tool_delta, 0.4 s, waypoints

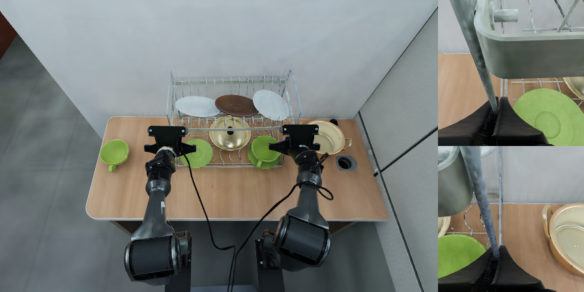R 255 776 486, 0 64 77, 100 0 0, 4. L -147 773 475, 0 65 76, 100 -1 0, 4. Camera 936, 1 86 51, 100 -1 0

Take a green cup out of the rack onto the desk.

R501483504502499499496 L497485502502498498496
